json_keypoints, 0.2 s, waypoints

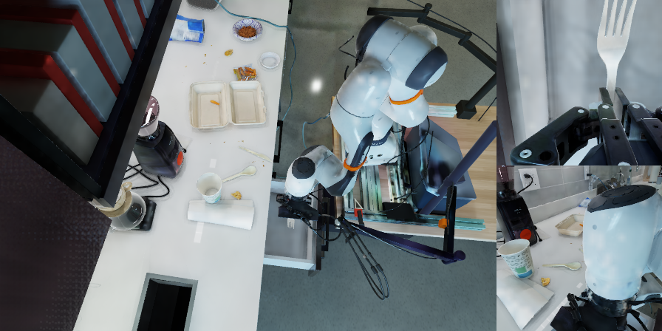R 288 299 -74, -1 -1 -100, 100 -2 -1, 10. Camera 407 732 1114, 5 -45 -89, -100 -9 -1
{"arm": {"points": [289.2, 300.2, 45.9, 272.5, 299.7, -73.9, 302.6, 299.1, -74.3]}}

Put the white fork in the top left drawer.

{"arm": {"points": [291.0, 310.0, -14.1, 281.5, 310.0, -134.1, 301.7, 309.7, -134.0]}}
